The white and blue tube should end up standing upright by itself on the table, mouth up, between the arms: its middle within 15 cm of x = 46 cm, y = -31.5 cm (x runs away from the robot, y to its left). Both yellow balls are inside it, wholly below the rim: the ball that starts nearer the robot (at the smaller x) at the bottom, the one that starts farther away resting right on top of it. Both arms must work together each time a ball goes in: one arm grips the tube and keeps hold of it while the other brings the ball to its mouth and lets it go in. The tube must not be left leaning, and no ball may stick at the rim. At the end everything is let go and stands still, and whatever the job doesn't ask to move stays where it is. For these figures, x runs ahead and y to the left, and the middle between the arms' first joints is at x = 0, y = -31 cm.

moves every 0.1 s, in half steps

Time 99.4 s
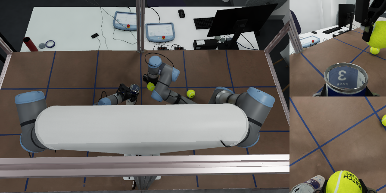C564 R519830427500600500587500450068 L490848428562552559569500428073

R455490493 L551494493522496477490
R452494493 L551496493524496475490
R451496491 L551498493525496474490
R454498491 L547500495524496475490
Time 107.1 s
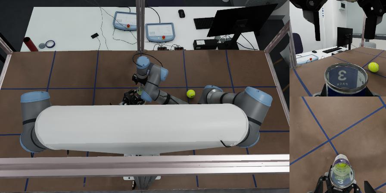C564 R503830426500600500587500450087 L504852427568523569571500430073

R678622580
R660608570
R718628579499500499500
R669596556
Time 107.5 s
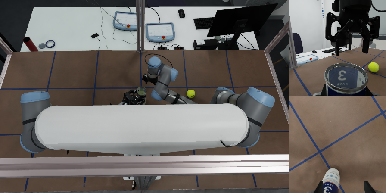C564 R523843435500600500587500450087 L504852427568523569571500430073

R728614561
R681586545
R743604544
R690578531
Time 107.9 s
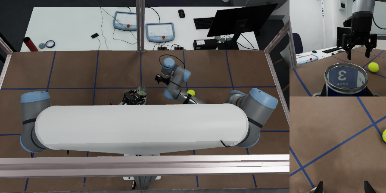C564 R547855441500600500587500450087 L504852427568523569571500430073

R747590525
R691566514
R735572506
R751568494
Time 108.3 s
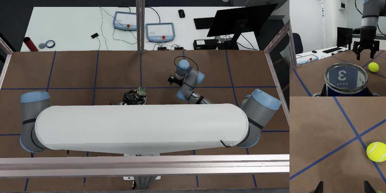C564 R573864443500600500587500450087 L504852427568523569571500430073

R704554491
R694546483
R652534482
R607522486
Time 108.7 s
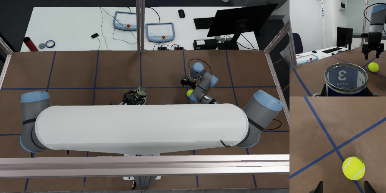C564 R597870442500600500587500450087 L504852427568523569571500430073

R567514490
R537508493
R519504496
R511502498
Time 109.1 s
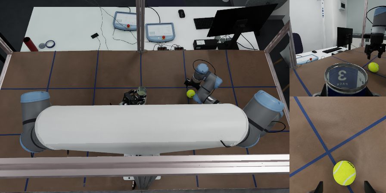C564 R603872441500600500587500450087 L504852427568523569571500430073

R507500499
R503500500
hold
hold
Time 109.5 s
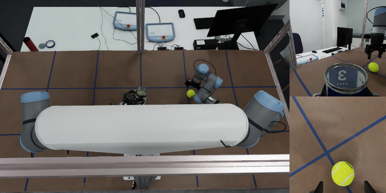C564 R604872441500600500587500450087 L504852427568523569571500430073

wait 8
R501514499
R504524499
R504536499
R504544499
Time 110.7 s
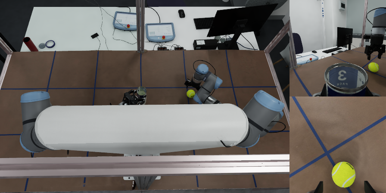C564 R603874441500600500587500450087 L504852427568523569571500430073

R504548499
R504548499
R503550500
R501550499
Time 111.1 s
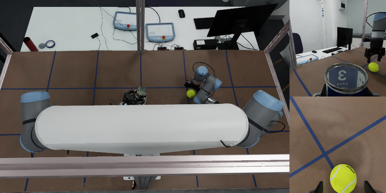C564 R604879441501600500587499450087 L504852427568523569571500430073

R500550500
R500548500
R500546500
R500542500
